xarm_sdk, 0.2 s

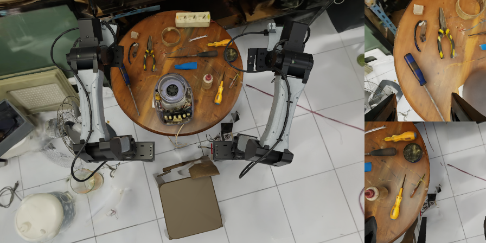R 279 -270 303, 47 2 -88, 2 -100 -1, 98. L 311 237 275, 47 -7 -88, -14 -99 0, 50. Camera -89 2 1104, 19 0 -98, -1 -100 0
right.set_servo_cartesian([278.6, -269.7, 302.9, -179.3, -28.1, 0.8])
right.set_gripper_position(850)
left.set_servo_cartesian([310.7, 236.8, 275.0, 179.8, -28.2, -7.7])
left.set_gripper_position(433)

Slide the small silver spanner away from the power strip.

left.set_servo_cartesian([356.9, 179.1, 238.8, 179.9, -31.9, -22.6])
left.set_gripper_position(253)
